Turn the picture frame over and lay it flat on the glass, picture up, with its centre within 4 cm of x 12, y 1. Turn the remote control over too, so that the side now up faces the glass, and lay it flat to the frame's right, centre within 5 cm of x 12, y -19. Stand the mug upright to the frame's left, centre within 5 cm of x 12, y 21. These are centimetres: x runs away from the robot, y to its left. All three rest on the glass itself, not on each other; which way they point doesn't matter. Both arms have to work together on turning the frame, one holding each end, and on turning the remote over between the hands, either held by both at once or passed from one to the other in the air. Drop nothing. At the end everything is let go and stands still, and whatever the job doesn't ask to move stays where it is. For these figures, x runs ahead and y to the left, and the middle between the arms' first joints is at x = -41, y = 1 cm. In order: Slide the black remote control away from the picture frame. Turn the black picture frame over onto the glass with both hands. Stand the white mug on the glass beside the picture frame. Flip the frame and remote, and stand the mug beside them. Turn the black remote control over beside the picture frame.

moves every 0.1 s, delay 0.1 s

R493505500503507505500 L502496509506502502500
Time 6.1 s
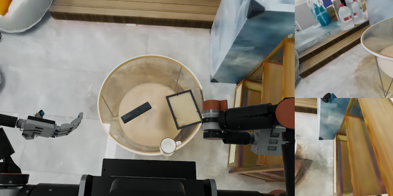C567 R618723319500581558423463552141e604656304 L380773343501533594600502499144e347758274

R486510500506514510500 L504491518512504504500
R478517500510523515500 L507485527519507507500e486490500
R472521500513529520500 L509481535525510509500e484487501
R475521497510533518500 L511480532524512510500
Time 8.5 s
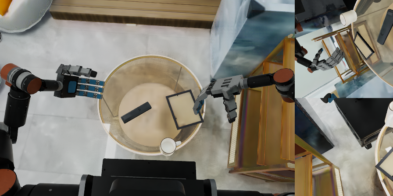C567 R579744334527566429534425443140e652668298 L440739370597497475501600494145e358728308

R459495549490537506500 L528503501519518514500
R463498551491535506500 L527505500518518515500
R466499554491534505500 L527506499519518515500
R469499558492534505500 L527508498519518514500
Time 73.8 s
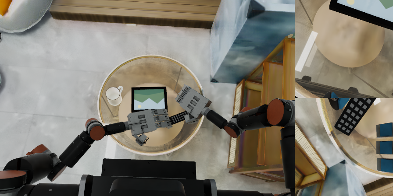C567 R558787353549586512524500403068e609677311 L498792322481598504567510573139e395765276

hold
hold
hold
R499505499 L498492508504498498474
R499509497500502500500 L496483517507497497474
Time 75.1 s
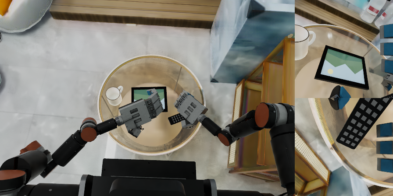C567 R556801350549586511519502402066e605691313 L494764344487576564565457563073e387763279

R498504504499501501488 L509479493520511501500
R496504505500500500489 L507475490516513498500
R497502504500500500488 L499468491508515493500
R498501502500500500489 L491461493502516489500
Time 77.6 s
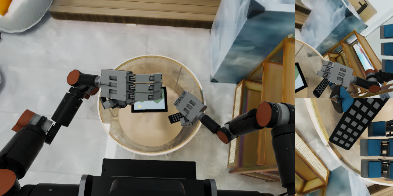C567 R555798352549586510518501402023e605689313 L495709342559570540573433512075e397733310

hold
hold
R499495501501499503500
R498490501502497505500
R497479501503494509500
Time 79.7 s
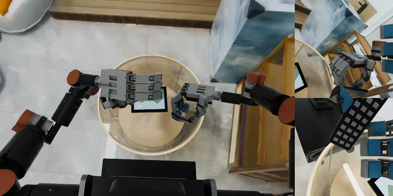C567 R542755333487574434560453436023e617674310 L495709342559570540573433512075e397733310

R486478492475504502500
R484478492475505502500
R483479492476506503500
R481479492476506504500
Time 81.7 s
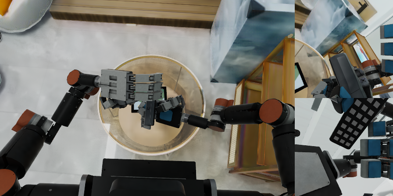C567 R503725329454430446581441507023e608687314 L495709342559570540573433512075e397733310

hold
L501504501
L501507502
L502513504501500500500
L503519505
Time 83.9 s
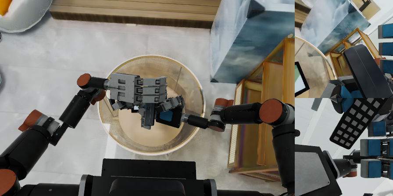C567 R503725328454430445581441507023e608687314 L501723346559570541573432511065e403732308

L504497501500500500493
L504498501500500500490
L504497500500500500492
L503498500500500500492
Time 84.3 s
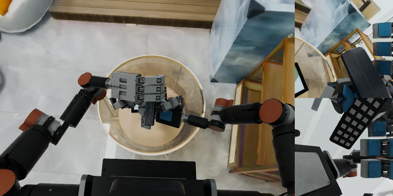C567 R503725328454430445581441507023e608687314 L503722347559570541573432511047e405731309

L501499500500500500495
L500500500500500500493
L500500500500500500494
hold
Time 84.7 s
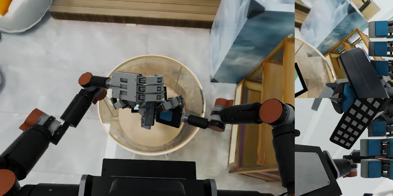C567 R503725328454430445581441507023e608687314 L503721347559570541573432511035e405730309

hold
hold
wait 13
L500500500500500500491
L500500500500500500491
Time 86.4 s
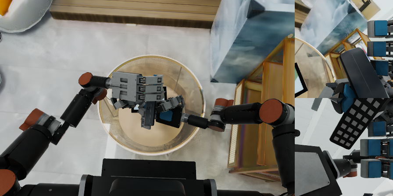C567 R503725328454430445581441507023e608687314 L503721347559570541573432511031e405730309

hold
L500500500500500500505
hold
hold
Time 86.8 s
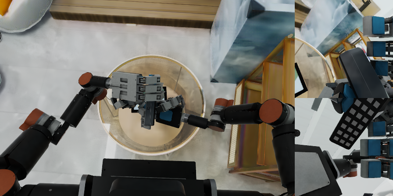C567 R503725328454430445581441507023e608687314 L503721347559570541573432511027e405730309

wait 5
R500500501501500500500 L501499501502500499500
R501499501503500499500 L501498501503500499500
R502499502507499497500 L501495501506499498500
R504499504510498496500 L502493502510498496500
R505499506512498495500 L502491502512498495500
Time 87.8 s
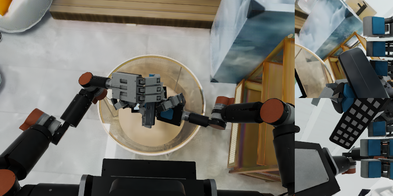C567 R503724329452436440579439503023e608685314 L504720347561564547570429506026e405730309

R505499507514498494500 L502490502513498494500
R505499507515498494500 L502491502514498494500
R505499506515498494500 L502491501514498494500
R505499506515497494500 L502492500514498495500
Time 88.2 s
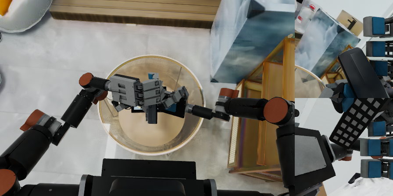C567 R505724332449454427573432492023e608679313 L505716348564547561563423493026e406732308

R505500506514497495500 L502494500514497495500
R505502506514497495500e504495499 L501496499513497495500
R505502505514497495500e504495499 L501497498513498496500
R504502505514498496500 L501498498513498496500
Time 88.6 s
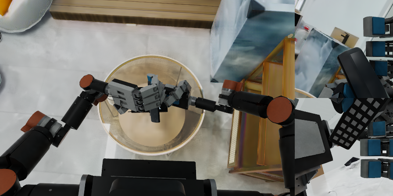C567 R508724334450476417567428480023e609675312 L505713348565527571557421479026e405734307

R504504505514498496500 L500499498513497496500
R503504504512497497500 L500500497511497497500
R502504503510498497500 L500501497509498498500
R502503502506499498500 L500502498506499498500e495500501
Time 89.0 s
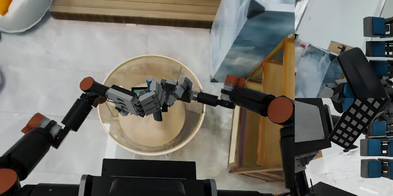C567 R509726335452495412564429469023e608673311 L505712347563509578553422466026e404736306

R501501502503499499500 L500501499503500499500
hold
hold
hold
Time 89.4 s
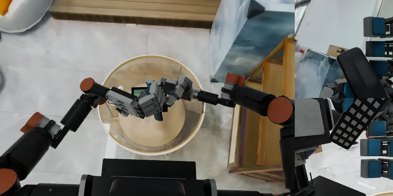C567 R510727336453500412563430467023e608673311 L505712347562505578552423463026e403736306

hold
R501501501502500500500 L501501499502500500500
R501502501504500500500 L501502498503499499500
R502504502506499499500 L500504498506499499500
R502506502509498498500 L500505497509499499500
R502508502512498498500 L501507495511498498500
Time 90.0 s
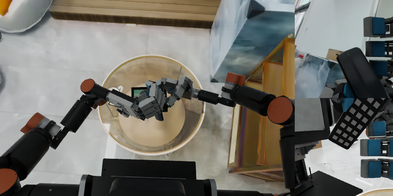C567 R510728336454508411562431462023e608673311 L506713347561497579551425458026e403737306

R502510502514498498500 L501508494512497498500
R502511502514498498500 L500510494513497498500
R502512502514498498500 L499511493513498498500
R501512502514497498500 L500511493513498499500
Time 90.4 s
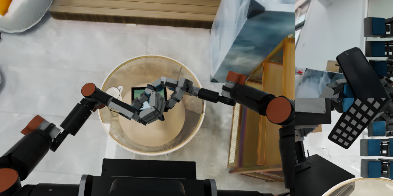C567 R511733337458528414561438451023e608675311 L506716344557479579550433446026e401741304

R501512502513497499500 L500512493513498500500
R501513502514498499500 L500513492513498500500
R501513502514498499500 L500513492514498499500
R500512502514498500500 L499513492514498499500
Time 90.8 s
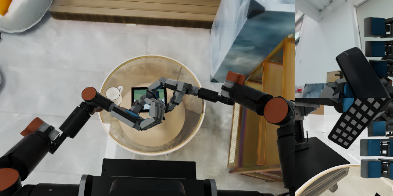C567 R512738338463547420561448441023e607678312 L505721341554461574551445434026e399744302

R500512502515498500500 L499513493514497500500
R500511503515497500500 L500513493515497500500
R500510503515497499500 L500513493515498500500
R500508503514498499500e504506502 L500511494512498500500
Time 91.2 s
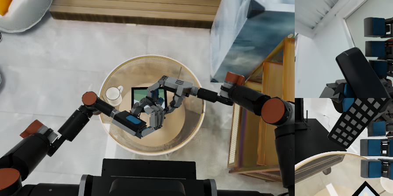C567 R512743339466565431563462433023e607681313 L505726338550443565553460425026e396747300

R500506503512498500500e504507502 L500509495510498500500
R500504503507499501500 L500507497507499501500
R500503502504500500500 L500505498504499501500
L500502499
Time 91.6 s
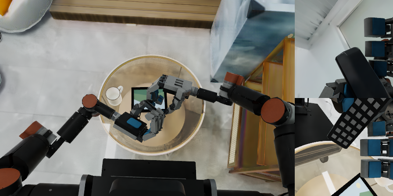C567 R512746339468574441565471429023e608683313 L505729336548434558555471421026e395748298

hold
hold
hold
R500500501503499500500 L500502500502500500500
R500501501505499500500 L500503499504500500500
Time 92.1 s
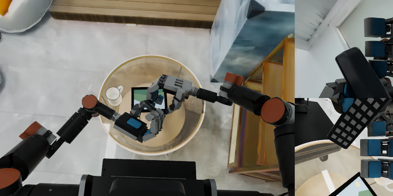C567 R512746340469575442565472429023e608683313 L505729336548433557555472421026e394749298

R499502502508499500500 L501505498507499500500
R499503504511498500500 L502506497511498500500
R499503505514497500500 L502507496513498500496
R499503505516497500500 L502508496515497500500
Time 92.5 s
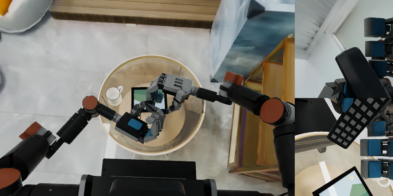C567 R512747341471583453567482427023e607683313 L506731335546425548556483419024e394749298

R500502506517497500500 L502508497517497501500
R500501507517497500500 L502508497517497501500
R500500507518497500500 L502507498517497500500
R499499507518497500500 L502507498517497500500
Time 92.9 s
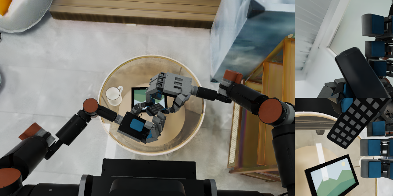C567 R512748344473593475570501428023e606683313 L506734333544415529560504420021e392750297

R499497507518497500500 L502507499518497500500
R500497507519496500500 L502507499518497500500
R500496508519496500500 L502507501518497501500
R500495508519497501500 L502507501519497501500
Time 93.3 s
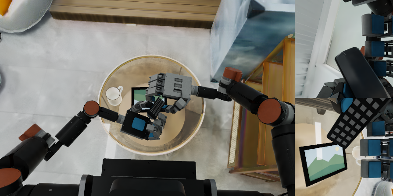C567 R512747347475597501574520435023e605682313 L507737333542409505564525427021e392751296

R500495507517498501500 L502506501517497500500e503505495
R500496506514498500500 L502505502514497500500e504505495
R500497504510498500500 L501503502509498500500
R500498502506499500500 L500502501505499501500
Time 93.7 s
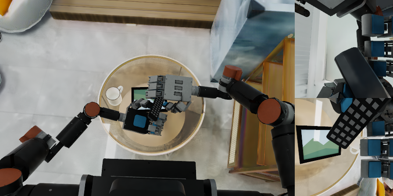C567 R512745350474594523576534445023e604681313 L508739334542410485567541438021e392752294

R499499501503500500500
hold
hold
hold
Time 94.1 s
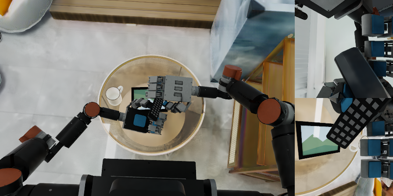C567 R512745350475593526576536446023e604681313 L508739334542411483567544440021e392752294

L500500500500500500505
L499500500500500500505
L498500500500500500506
L498499500500500500506
L498499501500500500505
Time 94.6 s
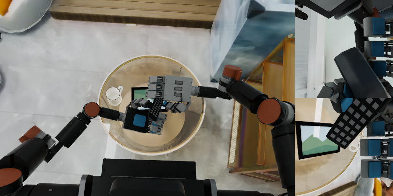C567 R512745350474593526576536446023e604681313 L508739334542411482567544440024e392752294

L498500501500500500506
hold
hold
hold
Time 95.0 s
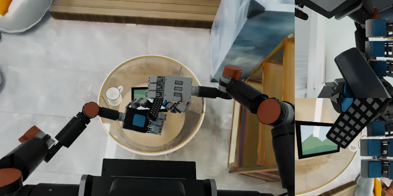C567 R512745350474593527576536446023e604681313 L507739334542411482567544440028e391752294

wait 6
L500500500500500500505
L500500500500500500505
hold
hold
hold
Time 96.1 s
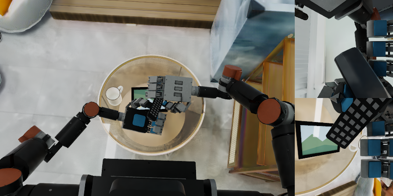C567 R512745350474593527576536446023e604681313 L507739334542411482567544440031e391752294

hold
L500500500500500500506
L500500500500500500506
hold
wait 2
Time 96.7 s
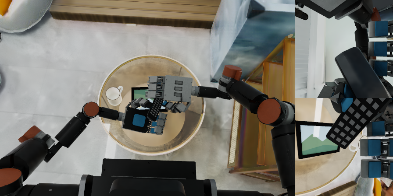C567 R512745350474593527576536446023e604681313 L507739334542411482567544440035e391752295

hold
L500500500500500500506
L500499500500500500506
L499499500500500500510
L498499500500500500508
L497498500500500500512
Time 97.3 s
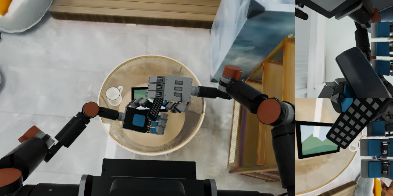C567 R512745350474593527576536446023e604681313 L507739334542411482567544440044e391752295

L496497500500500500510
L495497500500500500512
L494496500500500500509
L495497500500500500508
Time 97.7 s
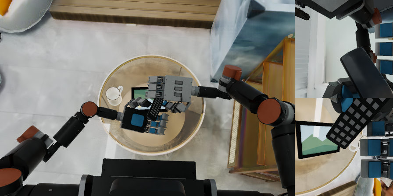C567 R512745350474593527576536446023e604681313 L505738334542411483567544440059e390752295

L497498500500500500505
hold
hold
hold
